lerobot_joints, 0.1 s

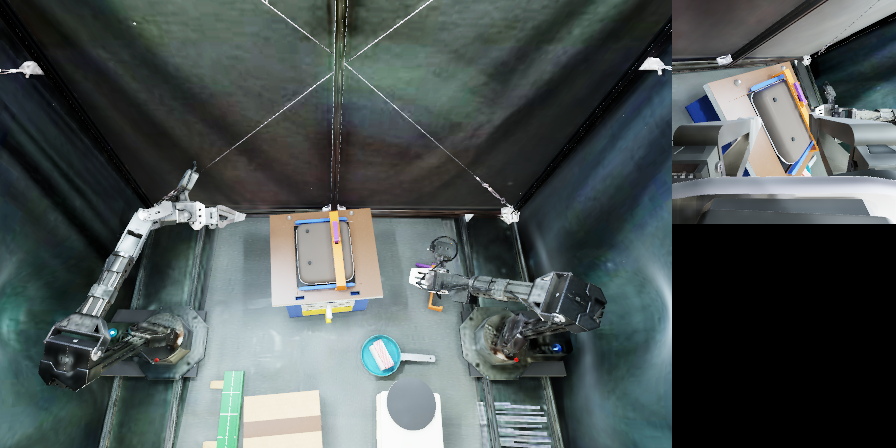R joints -31 -8 53 -28 47 95, 175 -302 37, 31 -16 -94, 26 96 -8, 28. L joints 79 -29 36 -66 60 24, 256 246 307, 29 -86 -41, -36 -50 79, 42. Camera -223 18 1238, 45 -2 -90, 0 -100 2
{"right_j1.pos": -30.5, "right_j2.pos": -8.1, "right_j3.pos": 53.2, "right_j4.pos": -28.2, "right_j5.pos": 46.6, "right_j6.pos": 94.7, "right_grip.pos": 45, "left_j1.pos": 79.0, "left_j2.pos": -28.8, "left_j3.pos": 36.3, "left_j4.pos": -65.5, "left_j5.pos": 59.6, "left_j6.pos": 24.3, "left_grip.pos": 68}

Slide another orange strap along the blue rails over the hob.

{"right_j1.pos": -31.5, "right_j2.pos": -6.3, "right_j3.pos": 54.0, "right_j4.pos": -29.4, "right_j5.pos": 44.6, "right_j6.pos": 95.6, "right_grip.pos": 46, "left_j1.pos": 79.0, "left_j2.pos": -28.8, "left_j3.pos": 36.3, "left_j4.pos": -65.5, "left_j5.pos": 59.6, "left_j6.pos": 24.3, "left_grip.pos": 69}
